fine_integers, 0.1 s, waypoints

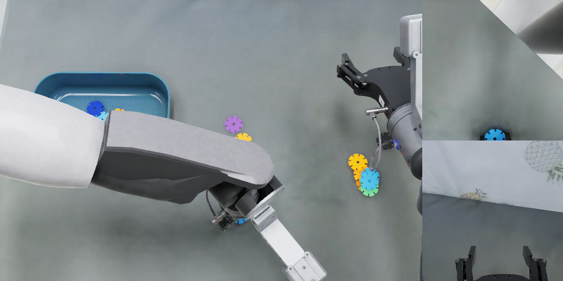R 469 -208 176, 82 14 -56, 16 -99 -1, 70. L 257 -20 19, 0 0 -100, -67 75 0, 30. Camera 147 -3 864, 27 4 -96, 4 -100 -3
46873,-20828,17573,-26896,-1995,-14348,7040,25697,-1963,1855,11186,-29311,37,2998

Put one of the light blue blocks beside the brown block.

46873,-20828,17573,-26896,-1995,-14348,7040,25714,-2002,1916,11136,-29357,78,2978
